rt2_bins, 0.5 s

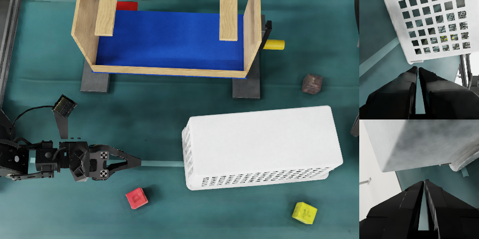R 29 -317 110, -60 60 -53, 41 -34 -85, 0. L -29 98 72, 9 -93 -35, -22 -36 91, 0. Camera -130 2 690, 29 2 -96, 2 -100 -1

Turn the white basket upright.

0 124 130 113 124 127 129 255 128 128 128 128 128 128 255
